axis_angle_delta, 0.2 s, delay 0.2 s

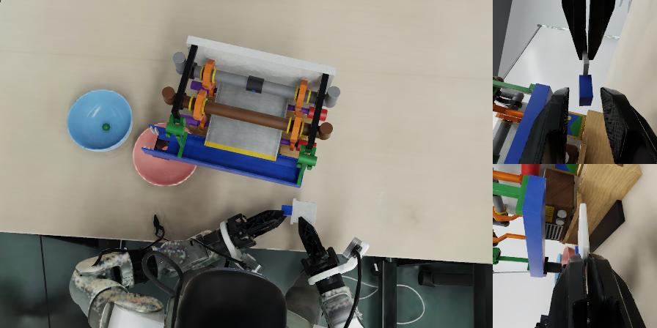R 204 -90 94, 87 48 -12, 0 -25 -97, 4. L 211 -50 83, 48 -85 21, 0 -24 -97, 24. Camera 77 -5 940, 26 3 -97, 13 -99 0

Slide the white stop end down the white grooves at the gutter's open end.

right position: 0.0 0.0 0.0; rotation: 0.08 -0.78 -0.62 0.1; gripper: 0.0
left position: 0.8 -0.6 0.1; rotation: 0.38 0.11 0.92 0.6; gripper: 2.4
